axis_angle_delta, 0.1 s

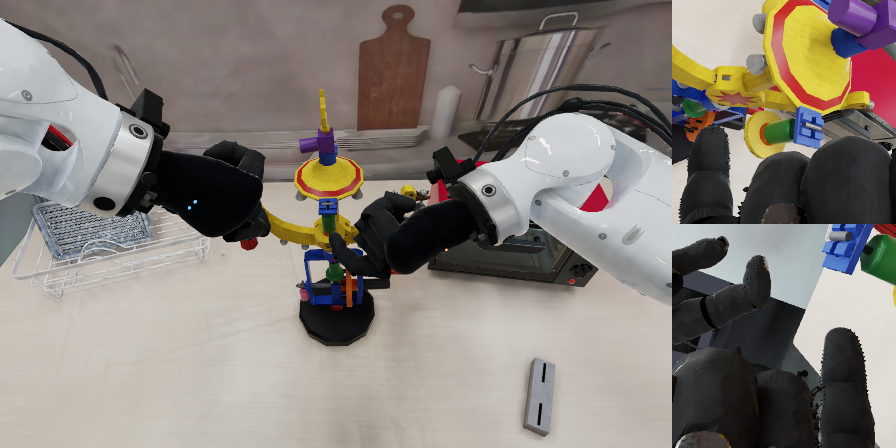R 410 -18 354, 64 53 -56, 61 -79 -5, 29, tips -9 -134 194, -1 -176 189, -4 -127 90, 6 -125 86, 10 -127 69. L 421 118 406, 79 19 -58, -6 -92 -38, 50, tips -41 127 192, -32 185 187, -11 134 94, -1 132 80, 10 126 67. Camera 95 -10 697, 69 2 -72, 0 -100 -3

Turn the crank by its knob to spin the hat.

right position: -0.4 -1.1 -0.8; rotation: 0.54 0.71 -0.46 6.6; gripper: 3.2; thumb: 0.0 0.0 0.0; index: 0.0 0.0 0.0; middle: 0.0 0.0 0.0; ring: 0.0 0.0 0.0
left position: -0.1 0.6 0.0; rotation: -0.99 0.12 -0.02 1.4; gripper: 5.2; thumb: 0.0 0.0 0.0; index: 0.0 0.0 0.0; ring: 0.0 0.0 0.0
